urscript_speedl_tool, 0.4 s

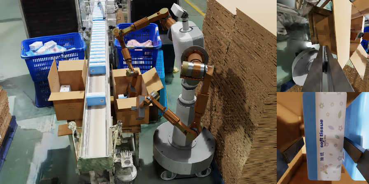R -91 1327 1794, -27 96 -5, -16 0 99, 69. L -12 1178 1483, -23 74 63, 3 -64 77, 0. Camera 1490, 0 56 83, 100 0 0

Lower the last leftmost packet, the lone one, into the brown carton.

speedl(in_tool([0.042, -0.004, -0.125, -0.01, 0.02, -0.03]), a=5) # right
rq_move(45) # right
speedl(in_tool([0.000, 0.000, 0.000, 0.00, 0.00, 0.00]), a=5) # left
rq_move(255) # left
